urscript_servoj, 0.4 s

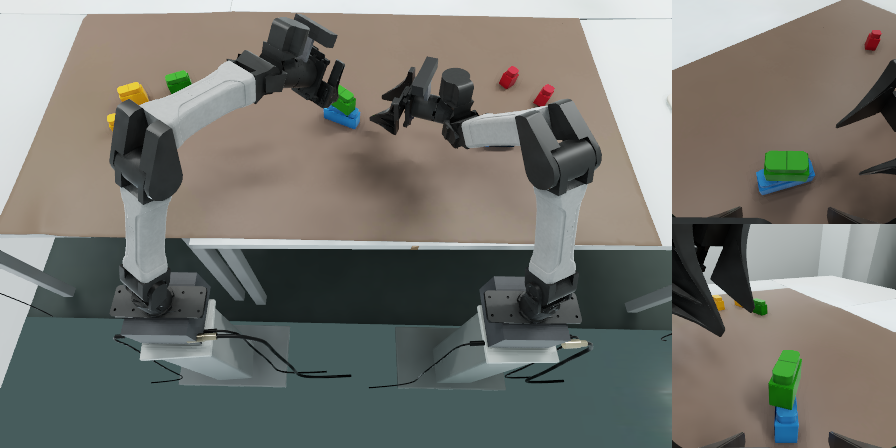R joints 24 123 72 40 -41 -8, 469 -83 96, 42 90 -15, 91 -42 2, 73. L joints -36 119 106 -22 3 2, 460 59 163, 62 -53 -58, -64 -77 0, 74. Camera -222 18 860, 44 1 -90, 1 -100 0
servoj([0.4184, 2.1470, 1.2577, 0.6961, -0.7073, -0.1472]) # right
rq_move(5) # right
servoj([-0.6304, 2.0856, 1.8499, -0.3782, 0.0573, 0.0339]) # left
rq_move(0) # left

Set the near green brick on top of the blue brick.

servoj([0.4187, 2.1536, 1.2562, 0.7052, -0.7033, -0.1388]) # right
rq_move(0) # right
servoj([-0.6303, 2.0919, 1.8546, -0.3844, 0.0577, 0.0342]) # left
